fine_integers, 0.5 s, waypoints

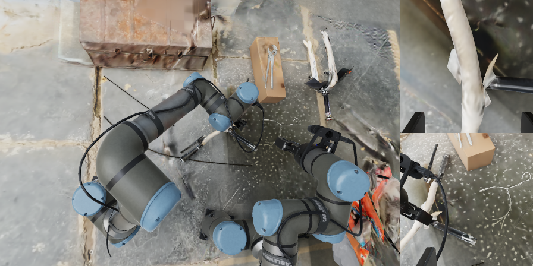R 372 -336 417, 46 -3 -89, -2 -100 2, 88. L 479 -168 117, -4 -9 -99, -46 -88 10, 87. Camera 131 43 1131, 24 -9 -97, 28 -95 16
37151,-33618,41746,30311,-192,7344,8760,47872,-16760,11697,29538,-7209,-290,8716

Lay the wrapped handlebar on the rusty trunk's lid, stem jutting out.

37151,-33618,41746,30311,-192,7344,8760,47860,-17334,10339,29517,-7193,-346,7876
